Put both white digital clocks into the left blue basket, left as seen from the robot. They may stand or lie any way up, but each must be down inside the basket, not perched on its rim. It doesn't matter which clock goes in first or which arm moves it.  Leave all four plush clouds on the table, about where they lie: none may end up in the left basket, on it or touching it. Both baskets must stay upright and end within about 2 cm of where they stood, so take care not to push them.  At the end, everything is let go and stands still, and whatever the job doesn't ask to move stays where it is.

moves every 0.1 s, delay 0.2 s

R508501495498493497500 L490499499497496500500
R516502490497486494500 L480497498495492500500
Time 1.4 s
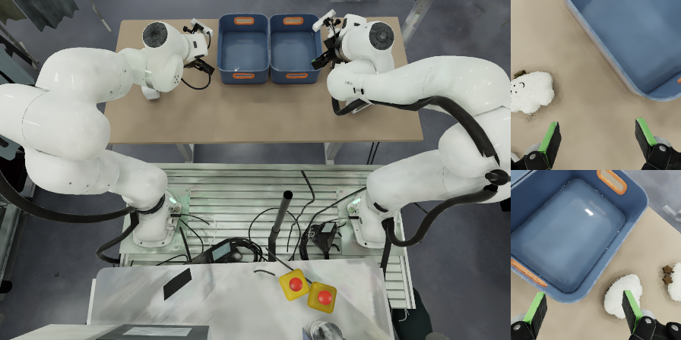C569 R556728449477582553578483560083e612630319 L446740447516588545585510449083e402627324

R522500486496484494500 L473494498494491500500
R521500485496483494500 L475494497494491500500
R520502485496483493500 L476497497493491500500
R521502487496484493500 L476496498494491500500
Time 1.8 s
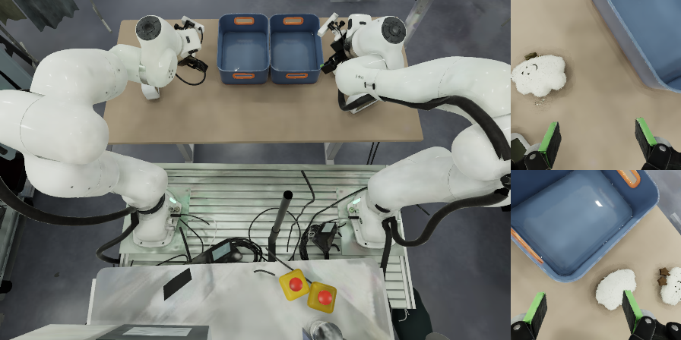C569 R564729444475586543560479577083e618631316 L436739446511591539591506459083e402628322

R521502487496484493500 L475496498494491500500
R520503487496484493500 L475497497494491500500
R521503487496484493500 L475498497494491500500
R520504487496483493500 L475498498494491500500
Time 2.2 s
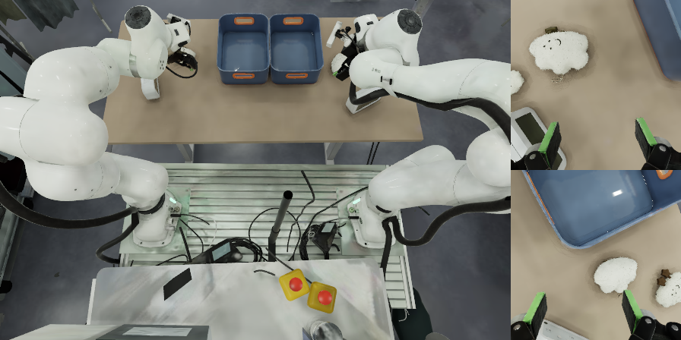C569 R573731439475591532537478590083e624632313 L426738445507595532596502472083e401628320

R521504487496483493500 L474498497494491500500
R521504488496484493500 L474498498493491500500
R521505488496484493500 L475500498493491500500
R520505488496484493500 L475501499494490500500
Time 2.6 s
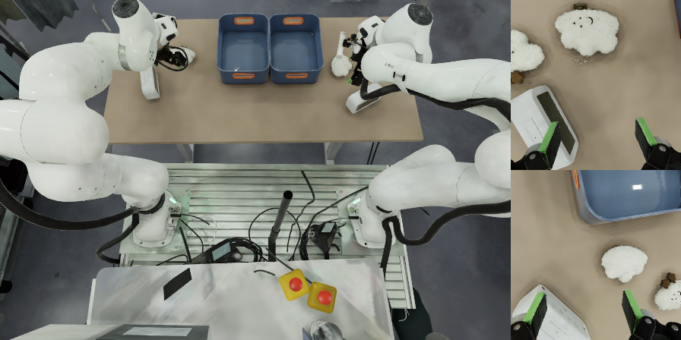C569 R582733433479595521511481597083e628633311 L415738444504597523599500485083e402628320

R520506488496484493500 L475501499494491500500
R519506488497484494500 L476501498494492500500
R512503493498491497500 L485500499496495500500
R510502494498492496500 L488500500497495501500
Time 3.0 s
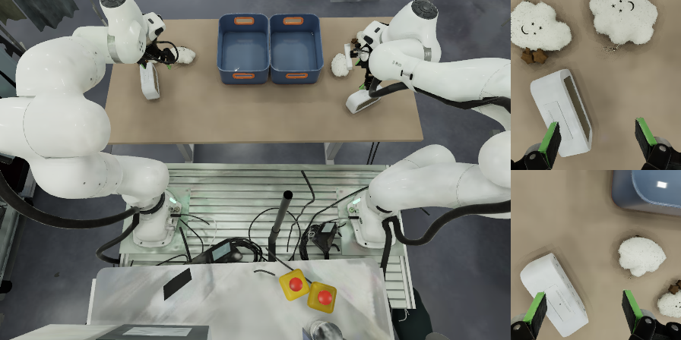C569 R590736428485598512485486598083e629634311 L405738442502599515600498499083e402628323

R510503493498489494500 L488501498496494500500
R511504494497490495500 L486501499496494500500
R509503496498491496500 L489501500496494500500
R508503497498490496500 L493501500496495500500
